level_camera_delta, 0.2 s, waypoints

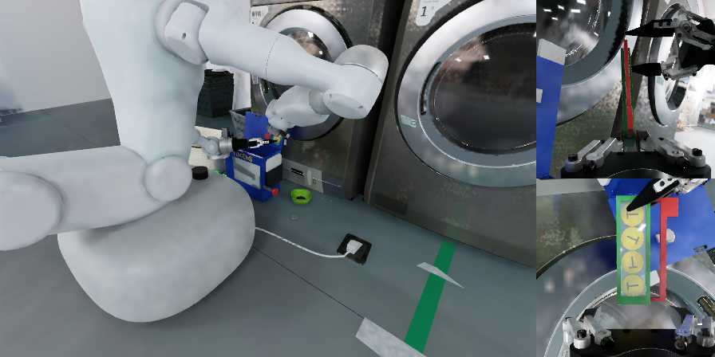R 85 311 1098, 14 30 95, -88 -41 26, 80. L 29 418 1086, 98 -13 -12, -15 -26 -95, 13. Camera 728, 0 49 87, 100 0 0

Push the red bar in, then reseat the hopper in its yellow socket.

R489510502504501499501 L500500500500500500487
